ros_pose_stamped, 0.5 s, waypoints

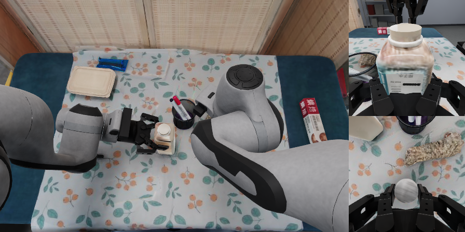R 383 -152 156, -1 0 -100, 74 -67 -1, 37. L 394 21 111, -7 -93 -35, -100 8 0, 60. Camera 139 -20 865, 40 1 -91, -2 -100 -2
right_pose: {position: {x: 0.3833, y: -0.1524, z: 0.1555}, orientation: {x: -0.914, y: -0.405, z: 0.006, w: 0.001}}
right_gripper: {position: 0.0369}
left_pose: {position: {x: 0.3938, y: 0.0208, z: 0.1112}, orientation: {x: 0.558, y: -0.602, z: 0.387, w: 0.421}}
left_gripper: {position: 0.0602}

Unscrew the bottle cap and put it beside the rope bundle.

right_pose: {position: {x: 0.3810, y: -0.1917, z: 0.0757}, orientation: {x: -0.913, y: -0.407, z: 0.004, w: 0.000}}
right_gripper: {position: 0.0197}
left_pose: {position: {x: 0.3940, y: 0.0207, z: 0.1112}, orientation: {x: 0.558, y: -0.602, z: 0.387, w: 0.421}}
left_gripper: {position: 0.0349}
